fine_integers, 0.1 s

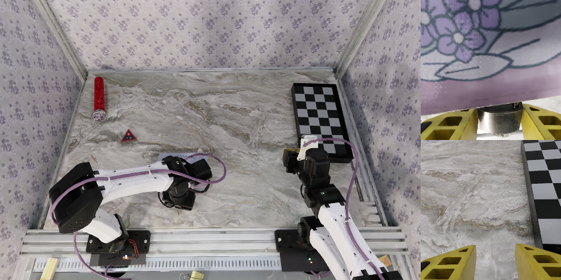R 268 -277 117, 86 7 -50, 2 -99 -11, 30. L 112 106 42, -2 4 -100, -21 -98 -4, 31. Camera -175 0 952, 51 1 -86, 0 -100 -1
26849,-27735,11663,-26357,560,-15155,2977,11212,10606,4228,-30816,3310,441,3133

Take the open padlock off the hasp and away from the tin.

29262,-28174,13756,-25649,-1836,-15464,2996,11358,11644,4280,-30065,4976,-80,0
